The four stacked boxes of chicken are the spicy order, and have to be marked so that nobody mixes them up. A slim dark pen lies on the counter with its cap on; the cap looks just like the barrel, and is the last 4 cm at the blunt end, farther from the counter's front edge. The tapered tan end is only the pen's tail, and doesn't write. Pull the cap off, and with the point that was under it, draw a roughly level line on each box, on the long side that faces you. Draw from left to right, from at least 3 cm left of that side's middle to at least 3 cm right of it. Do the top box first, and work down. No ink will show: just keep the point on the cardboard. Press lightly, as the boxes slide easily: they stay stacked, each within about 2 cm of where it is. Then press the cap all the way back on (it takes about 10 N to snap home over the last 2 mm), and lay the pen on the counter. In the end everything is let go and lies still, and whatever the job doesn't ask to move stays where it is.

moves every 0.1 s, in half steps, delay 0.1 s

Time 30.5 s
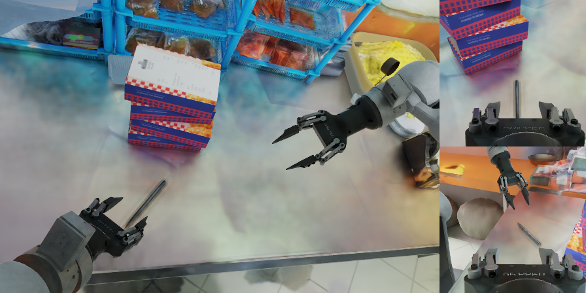C558 R565631321420548464459500591059e680580280 L500656299542568560584496445059e416551200

hold
hold
hold
hold
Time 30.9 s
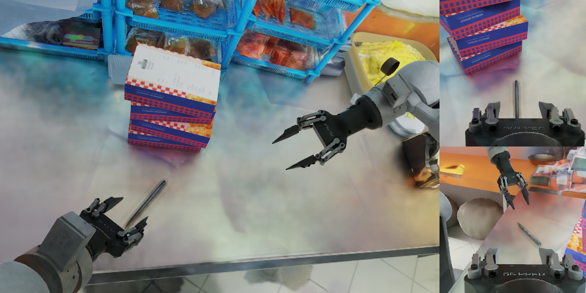C558 R565631321420548464459500591059e680580280 L500656299543568560584496445059e416551200

hold
hold
hold
hold
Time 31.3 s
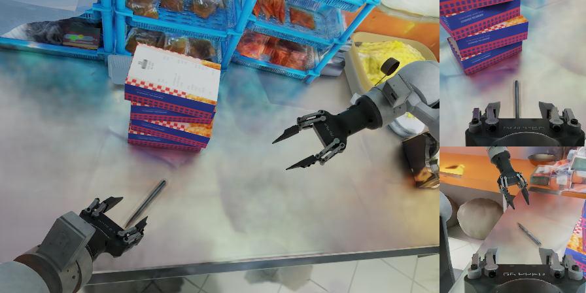C558 R565631321420548464459500591059e680580280 L500656299543568560584496445059e416551200

hold
hold
hold
hold
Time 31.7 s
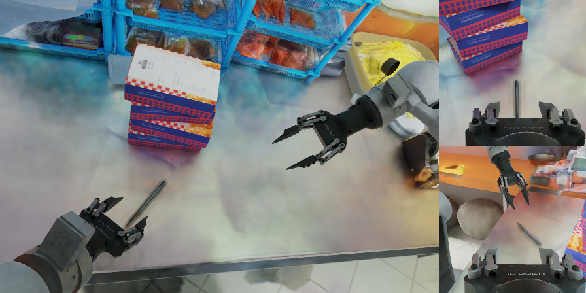C558 R565631321420548464459500591059e680580280 L500656299543568560584496445059e416551200

done
